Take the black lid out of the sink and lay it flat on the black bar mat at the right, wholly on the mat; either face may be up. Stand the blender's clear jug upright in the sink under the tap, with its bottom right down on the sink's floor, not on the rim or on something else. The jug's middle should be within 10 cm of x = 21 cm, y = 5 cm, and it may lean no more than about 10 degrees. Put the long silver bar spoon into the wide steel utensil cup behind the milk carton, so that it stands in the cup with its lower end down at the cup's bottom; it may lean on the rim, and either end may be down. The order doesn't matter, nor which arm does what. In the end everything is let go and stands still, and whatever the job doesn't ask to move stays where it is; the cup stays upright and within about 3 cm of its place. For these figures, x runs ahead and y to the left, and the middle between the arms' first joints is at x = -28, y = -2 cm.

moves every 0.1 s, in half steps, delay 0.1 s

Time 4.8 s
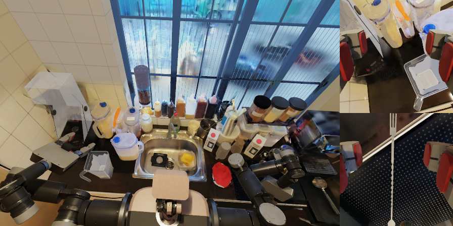C549 R649792322500600500421500562106e598717336 L379701371505562579586537465105e335682295

R500510498500500500479
R500522494500500500479
R500518496500500500505
R500514498500500500477
R500516500500500500480
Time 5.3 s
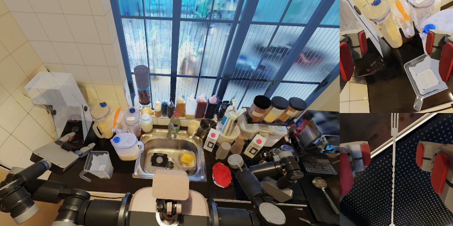C549 R649795321501600500421501562067e597719335 L379701371505562579586537465105e335682295

R500518500500500502487
R498516500500500502477
R500514498500500500490
R500512498500500500483
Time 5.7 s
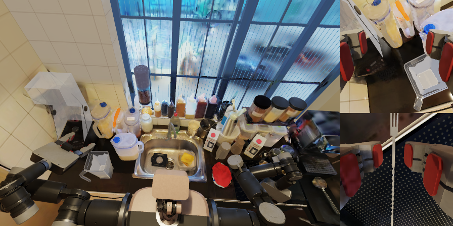C549 R649799321500600500421500562032e597721334 L379701371505562579586537465105e335682295

R500512500500500500490
R500512500500500500488
R498510500500500500492
R500506500
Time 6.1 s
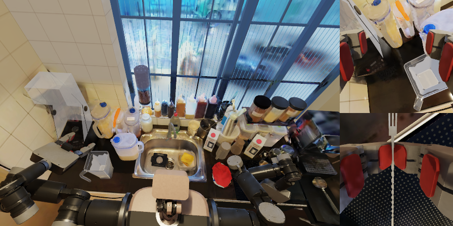C549 R649801321500600500421500562008e596722334 L379701371505562579586537465105e335682295

R500504500500500500506
hold
R500500500500500500505
hold
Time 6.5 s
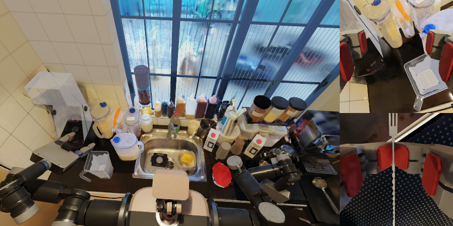C549 R649802321500600500421500562005e596722333 L379701371505562579586537465105e335682295

R500498500500500500505
R500496500500500500506
R503496488500496500500
R505498480500492500500
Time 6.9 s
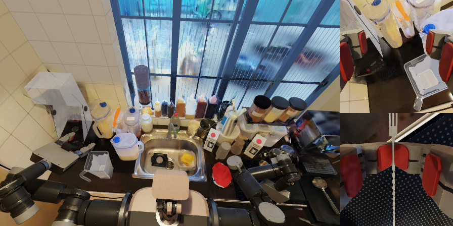C549 R649802321500600500421500561005e596723333 L379701371505562579586537465105e335682295

R507500478500492500500
R505500482500494500500
R505500484500496500500
R505500484500494500500
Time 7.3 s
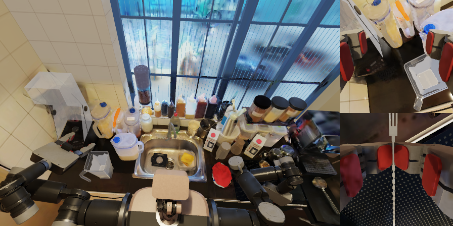C549 R650801317500600500418500557005e598724333 L379701371505562579586537465105e335682295

R505498484
R505498486500496500500
R505500488500494500500
R503500488
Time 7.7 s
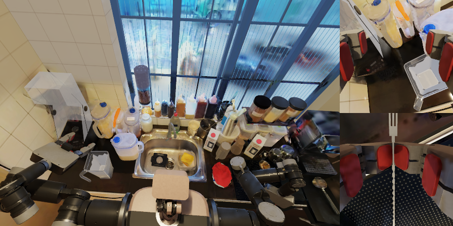C549 R651801314500600500415500553005e601725332 L379701371505562579586537465105e335682295

R503500490500496500500
R504500492
R502500492
R502500492500498500500
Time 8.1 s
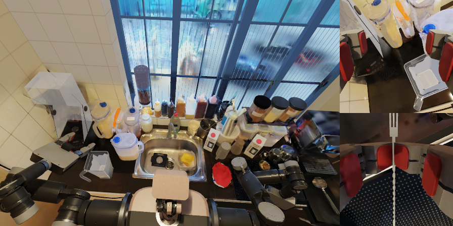C549 R652801312500600500414500551005e602725332 L379701371505562579586537465105e335682295

R502500492
R502500494500496500500
R502498496
R502498496
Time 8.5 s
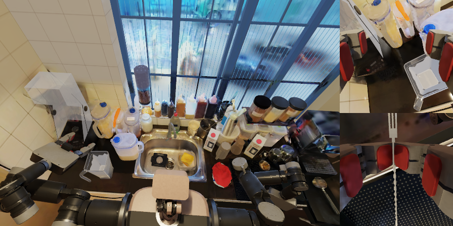C549 R652801310500600500413500549005e604726331 L379701371505562579586537465105e335682295

R502500494
R502500494500498500500
R502500496
R502500496
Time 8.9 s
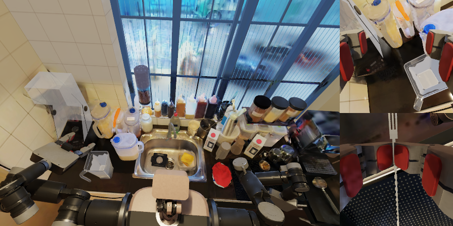C549 R653801309500600500413500549005e604726331 L379701371505562579586537465105e335682295

R500500496500498500500
R502500496
R502500496
R500500498500498500513
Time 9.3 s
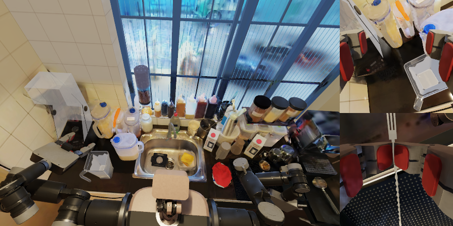C549 R653801308500600500412500548005e605726331 L379701371505562579586537465105e335682295

R500500502500498500513
R500498500500500500509
R500496498500500500505
hold
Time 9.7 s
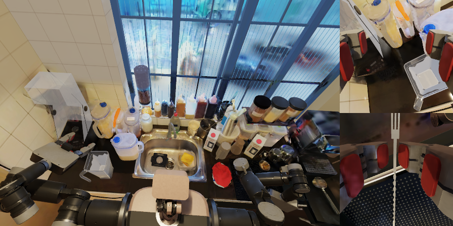C549 R653801308500600500412500547022e605727331 L379701371505562579586537465105e335682295

hold
hold
hold
hold
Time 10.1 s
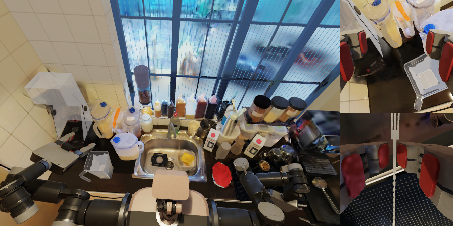C549 R653801308500600500412500547022e605727331 L379701371505562579586537465105e335682295

hold
hold
hold
hold
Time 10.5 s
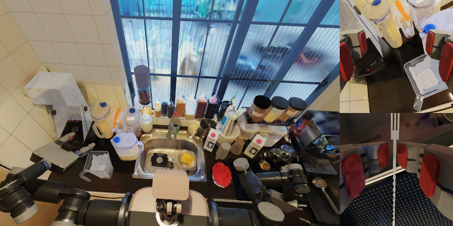C549 R652801308500600500412500547023e605727331 L379701371505562579586537465105e335682295

hold
hold
hold
hold
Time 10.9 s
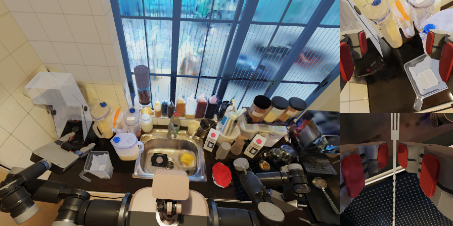C549 R652801308500600500412500547023e605727331 L379701371505562579586537465105e335682295

hold
hold
hold
hold
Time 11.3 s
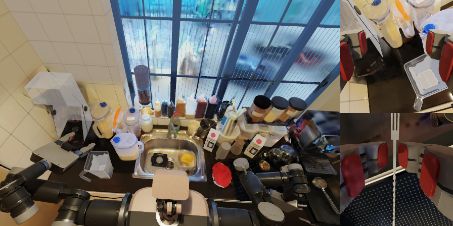C549 R652801308500600500412500547023e605727331 L379701371505562579586537465105e335682295

hold
hold
hold
hold
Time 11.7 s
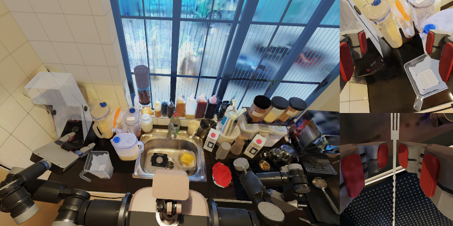C549 R652801308500600500412500547023e605727331 L379701371505562579586537465105e335682295

hold
hold
hold
hold
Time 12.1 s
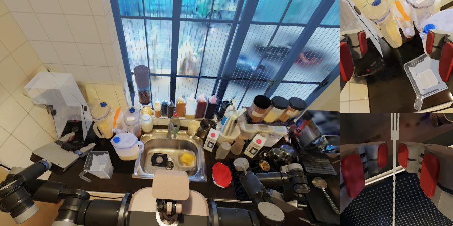C549 R652801308500600500412500547023e605727331 L379701371505562579586537465105e335682295

hold
hold
hold
hold
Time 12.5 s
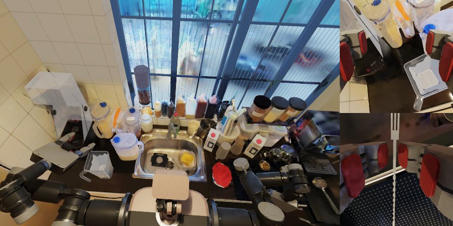C549 R652801308500600500412500547022e605727331 L379701371505562579586537465105e335682295

hold
hold
hold
hold
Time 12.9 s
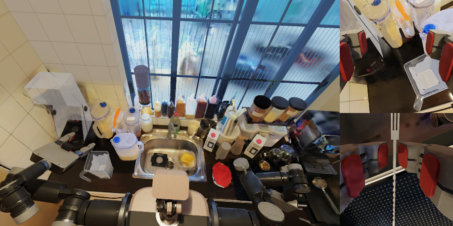C549 R652801308500600500412500547022e605727331 L379701371505562579586537465105e335682295

hold
hold
hold
hold
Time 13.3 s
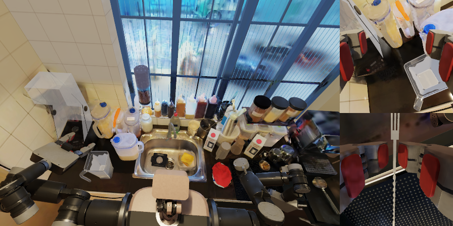C549 R652801308500600500412500547022e605727331 L379701371505562579586537465105e335682295

hold
hold
hold
hold
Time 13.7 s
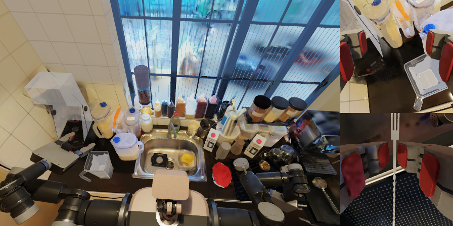C549 R652801308500600500412500547021e605727331 L379701371505562579586537465105e335682295

hold
hold
hold
hold
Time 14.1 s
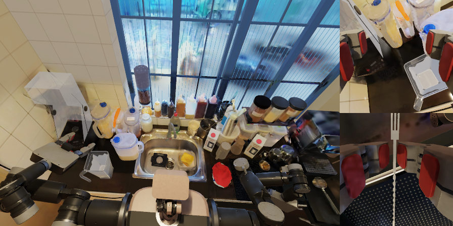C549 R652801308500600500412500547021e605727331 L379701371505562579586537465105e335682295

hold
hold
hold
hold
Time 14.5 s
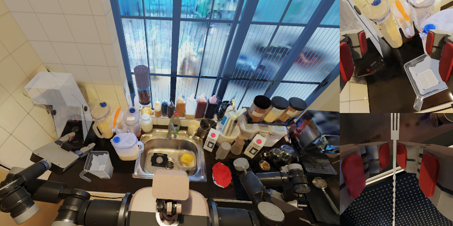C549 R652801308500600500412500547021e605727331 L379701371505562579586537465105e335682295

R498508502500492500500
R496518504500484500500
R498516502500490500495
R498510500
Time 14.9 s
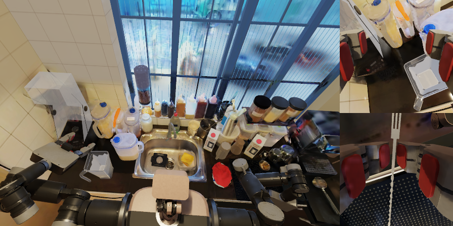C549 R652803309500600500409500542018e604728330 L379701371505562579586537465105e335682295

R500506500500500500496
R500504500500500500494
R500502500500500500506
R500502500
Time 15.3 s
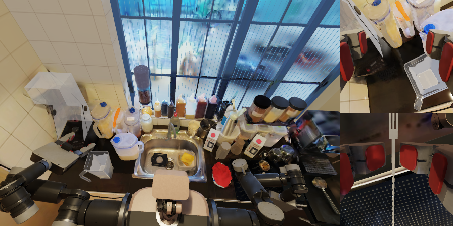C549 R652804309500600500409500541008e604728330 L379701371505562579586537465105e335682295

R500502500500500500505
R500504500
R500502500500500500506
R500498500
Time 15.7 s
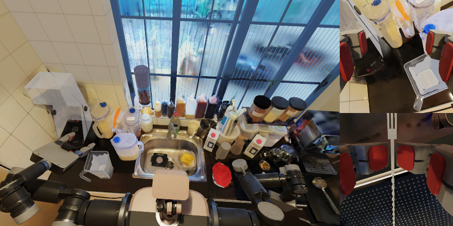C549 R653805309500600500409500541005e604729330 L379701371505562579586537465105e335682295

R500490500500500500506
R500486500500500500506
R500480502
R500474502500500500507
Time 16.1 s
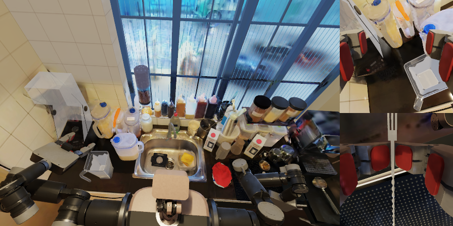C549 R652803308500600500409500541004e604728330 L379701371505562579586537465105e335682295

R502472500
R502482500
R502482502500500498505
R500476500500500500505
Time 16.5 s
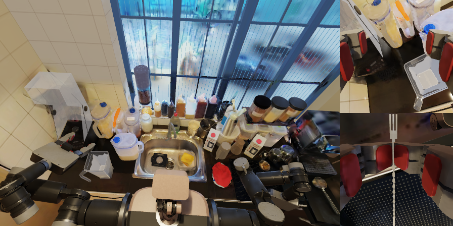C549 R652798308500600500409500541005e607725331 L379701371505562579586537465105e335682295

R500472500500500500505
R502472500500500500505
R502472502
R502484500
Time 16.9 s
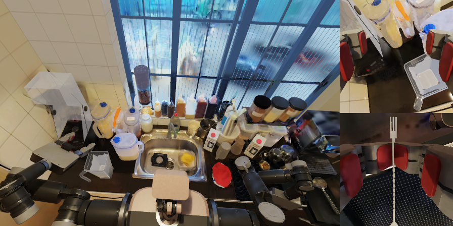C549 R652792308500600500409500541006e609723332 L379701371505562579586537465105e335682295

R500496500
hold
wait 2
R498512498500496500515
R496520498500494500515
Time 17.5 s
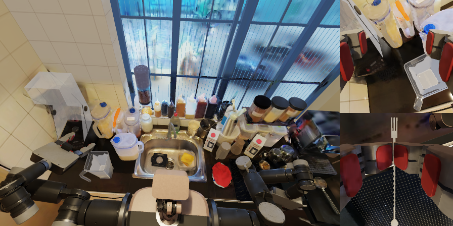C549 R652791308500600500409500541010e610722332 L379701371505562579586537465105e335682295

R496516498
R500516498
R500518500
R498518500
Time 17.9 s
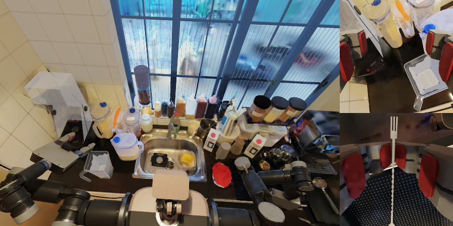C549 R652794308500600500408500538017e608724332 L379701371505562579586537465105e335682295

R500518500
R500514500
R498512500
R500512500
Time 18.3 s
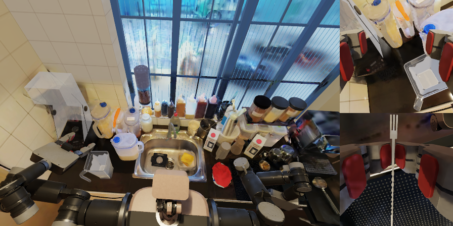C549 R652798308500600500408500539018e606726331 L379701371505562579586537465105e335682295

R500512500
R500510500
R500508500
R500508500
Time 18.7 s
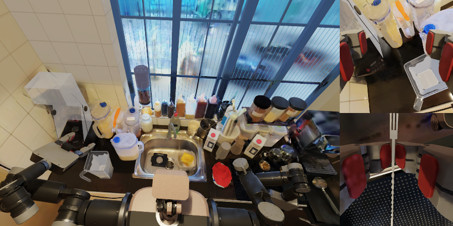C549 R652800308500600500408500539018e605727331 L379701371505562579586537465105e335682295

R500508500
R500506498
R498506500
R500506500
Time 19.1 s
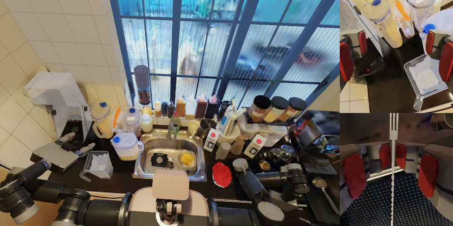C549 R652801308500600500408500539019e605727330 L379701371505562579586537465105e335682295

R500506500
R500506500
R500504500
R500504500
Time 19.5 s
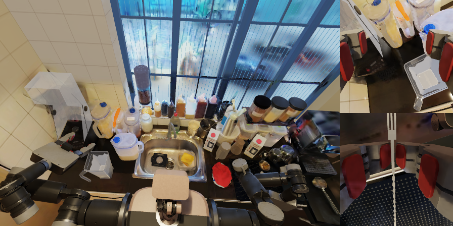C549 R652802308500600500408500539019e604728330 L379701371505562579586537465105e335682295

R500506500
R500504500
R498504500
R500504500
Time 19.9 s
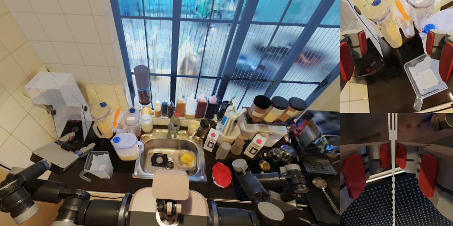C549 R652803308500600500408500539019e604728330 L379701371505562579586537465106e335682295

R500504498
R500504498
R500504500
R500504500500498500491
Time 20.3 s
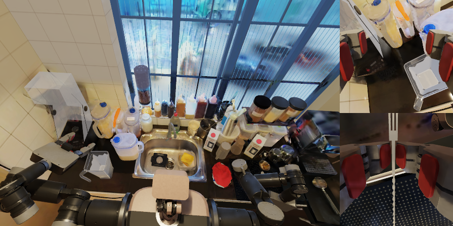C549 R652804308500600500408500539019e604729330 L379701371505562579586537465106e335682295

R500502500500498500489
R500500500500500500506e494494504
hold
hold
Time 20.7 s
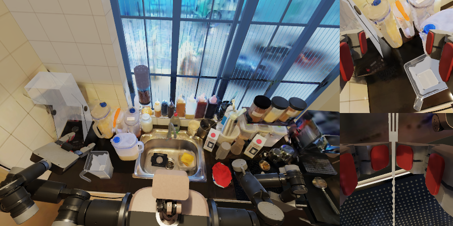C549 R652805308500600500408500539005e603729330 L379701371505562579586537465106e335682295

hold
R500500500500500500505
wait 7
R500500500500500500513
R500500500500500500513
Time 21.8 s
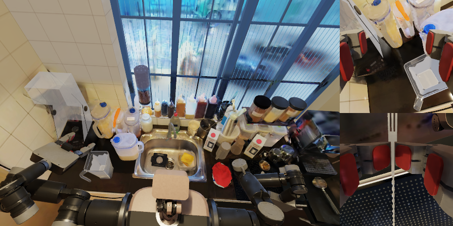C549 R652805308500600500408500538009e603728330 L379701371505562579586537465106e335682295

hold
hold
hold
hold
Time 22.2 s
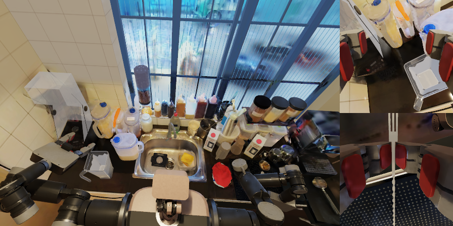C549 R652805308500600500408500538015e603728330 L379701371505562579586537465106e335682295

hold
hold
hold
hold
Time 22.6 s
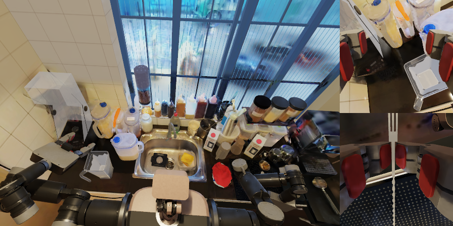C549 R652805308500600500408500538016e603728330 L379701371505562579586537465106e335682295

hold
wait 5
R500500500500500500495
R500500500500500500495
R500500500500500500505
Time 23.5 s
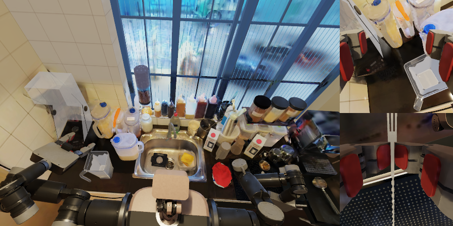C549 R652805308500600500408500538011e603728330 L379701371505562579586537465106e335682295

hold
hold
hold
hold
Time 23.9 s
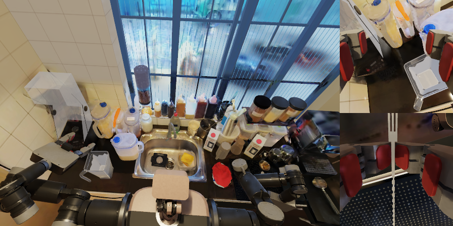C549 R652805308500600500408500538010e603728330 L379701371505562579586537465106e335682295

hold
hold
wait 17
R500496500
R500490500
